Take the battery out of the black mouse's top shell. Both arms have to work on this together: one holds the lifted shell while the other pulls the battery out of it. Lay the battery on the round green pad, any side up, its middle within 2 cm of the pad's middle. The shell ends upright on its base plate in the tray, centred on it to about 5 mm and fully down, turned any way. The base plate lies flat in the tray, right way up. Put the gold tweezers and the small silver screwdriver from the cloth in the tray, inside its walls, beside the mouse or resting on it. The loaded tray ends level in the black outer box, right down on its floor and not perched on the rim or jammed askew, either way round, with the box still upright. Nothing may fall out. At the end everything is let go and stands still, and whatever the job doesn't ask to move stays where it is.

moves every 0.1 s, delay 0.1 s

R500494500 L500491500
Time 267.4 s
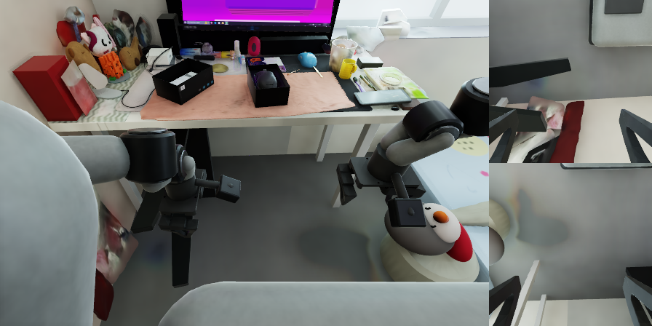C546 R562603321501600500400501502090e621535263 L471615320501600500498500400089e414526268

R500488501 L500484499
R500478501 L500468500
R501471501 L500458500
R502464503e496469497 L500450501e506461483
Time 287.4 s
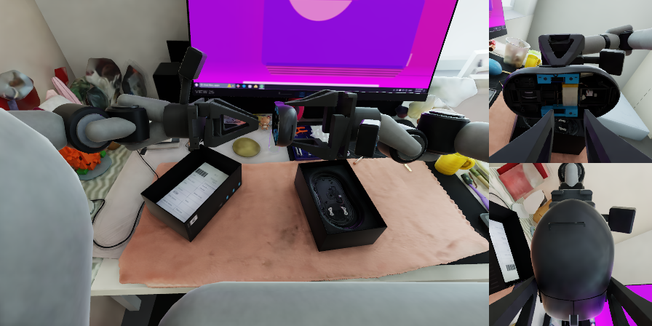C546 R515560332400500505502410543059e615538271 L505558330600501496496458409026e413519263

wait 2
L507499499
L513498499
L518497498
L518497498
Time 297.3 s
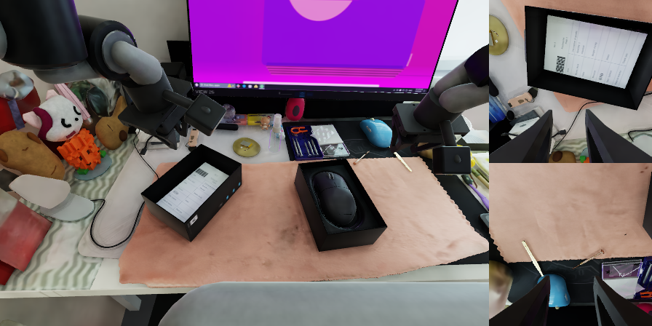C546 R584585342505597523400504508036e615513260 L467571331510598519456521413028e419501245

R539511518506503499491 L453484450495496503500
R530518515504503499495 L453484451495495503500
R516528511 L453484451496496503500
R506534509 L453484451496496503500
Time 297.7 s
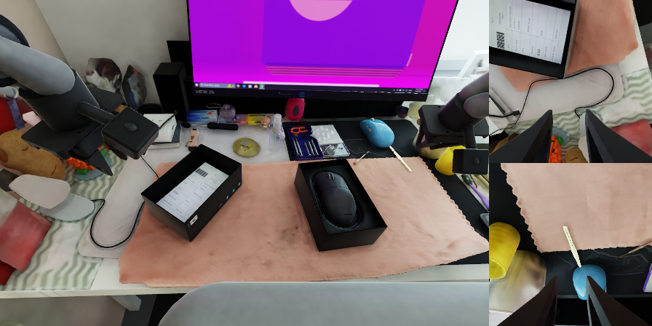C546 R599591349509595530401506512025e616516259 L448566311506599511459512409028e422502220

R498529506 L454485451496496502500
R498522504 L455486453496496502500
R499510503 L461488460496496502500
R499502502 L469489466497497501500
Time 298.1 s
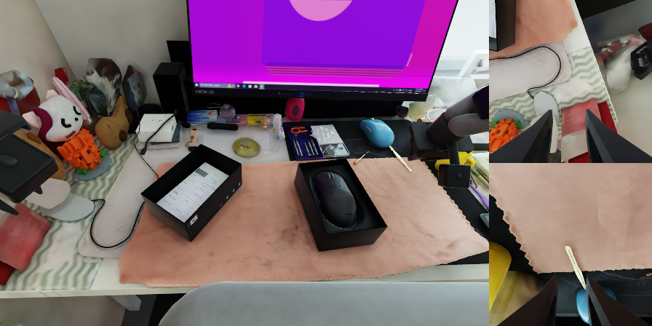C546 R600601351509595530401506512025e616521262 L430561292502600504463504407028e429507201

L478491476498498501500
L484493483
L493495492e507494496
L498496497e505493498
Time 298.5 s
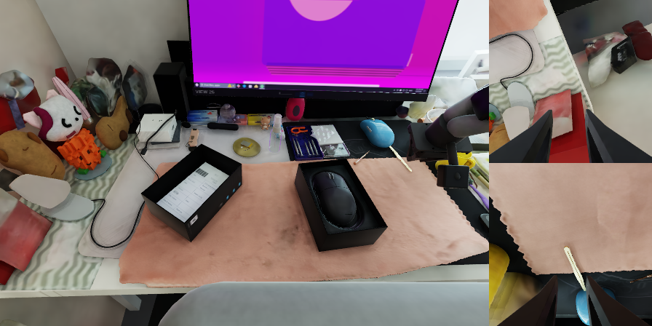C546 R602606350508595530401505511025e619525262 L424562279500600501467501406028e437514192

L502501498
L503502499
L502500500
L502500500
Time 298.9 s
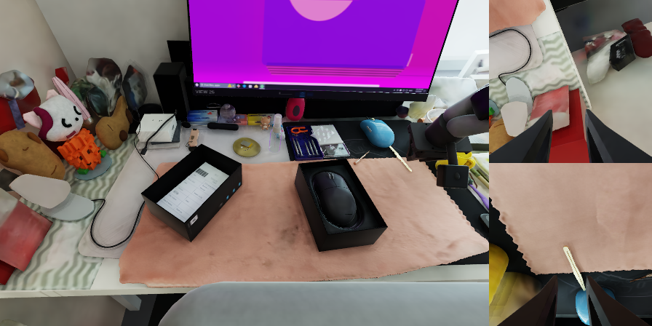C546 R602606351508595530401505511025e619525262 L423561279499600501467501405028e438512191

L502500500
hold
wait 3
R501507502
R501517504
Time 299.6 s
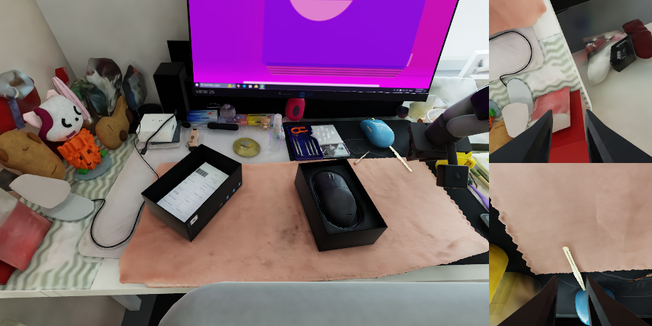C546 R602606351508595530401505511025e619526263 L424562279500600501467501406028e438512191

R501520503
R500516503
R500510504
R500508505
